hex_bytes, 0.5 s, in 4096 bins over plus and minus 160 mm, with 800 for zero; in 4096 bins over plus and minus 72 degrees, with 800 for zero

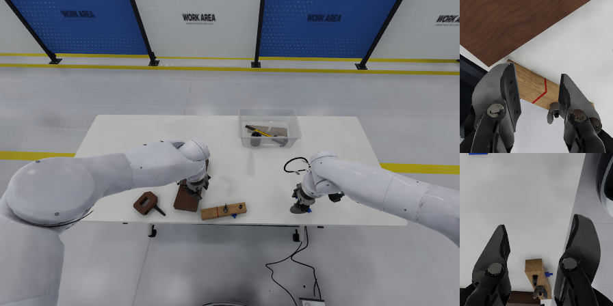R 244 719 250, -7 100 1, -1 1 -100, 53. L -119 725 306, 0 100 -1, 68 1 73, 35. Camera 808, -1 83 56, 100 1 0

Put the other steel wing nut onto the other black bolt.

8008008008008008008BEA307987F57FA802716B2A
